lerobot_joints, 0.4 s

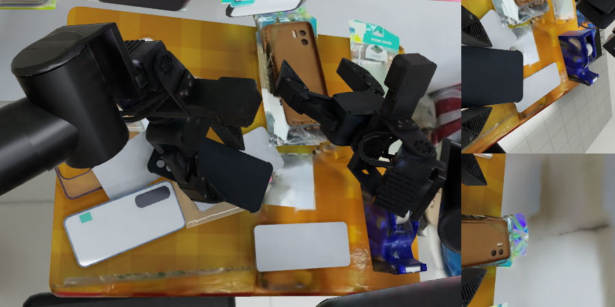R joints 0 -53 25 -132 -74 25 -43, 454 -159 122, 79 21 -57, 13 -97 -18, 100. L joints -44 39 -63 -112 14 32 -69, 291 -35 91, -38 -61 -70, -90 43 11, 78. Camera 154 194 903, 19 -27 -94, -6 -96 27
{"right_j1.pos": 0.0, "right_j2.pos": -52.9, "right_j3.pos": 25.1, "right_j4.pos": -132.5, "right_j5.pos": -74.0, "right_j6.pos": 24.9, "right_j7.pos": -43.4, "right_grip.pos": 97, "left_j1.pos": -44.4, "left_j2.pos": 38.8, "left_j3.pos": -63.3, "left_j4.pos": -111.7, "left_j5.pos": 14.0, "left_j6.pos": 32.4, "left_j7.pos": -69.1, "left_grip.pos": 76}

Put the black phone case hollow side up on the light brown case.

{"right_j1.pos": 10.8, "right_j2.pos": -51.7, "right_j3.pos": 20.5, "right_j4.pos": -133.7, "right_j5.pos": -75.8, "right_j6.pos": 12.9, "right_j7.pos": -35.5, "right_grip.pos": 97, "left_j1.pos": -39.8, "left_j2.pos": 38.2, "left_j3.pos": -54.7, "left_j4.pos": -107.2, "left_j5.pos": 25.8, "left_j6.pos": 38.9, "left_j7.pos": -66.0, "left_grip.pos": 65}
